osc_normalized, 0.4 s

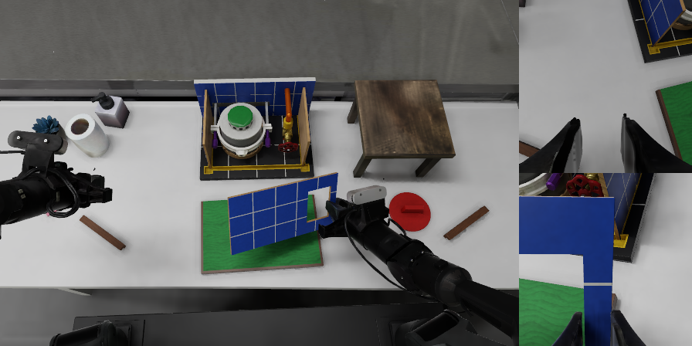R 263 -161 110, 71 40 -57, 31 -91 -26, 15. L 261 292 267, 52 -19 -83, -21 -97 9, 25. Camera 3 5 849, 42 -1 -91, -2 -100 0

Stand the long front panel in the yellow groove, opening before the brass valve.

[0.070, 0.129, 0.221, 0.090, -0.263, 0.071, 1.00, 0.109, -0.283, -0.049, -0.083, 0.046, -0.267, 0.46]
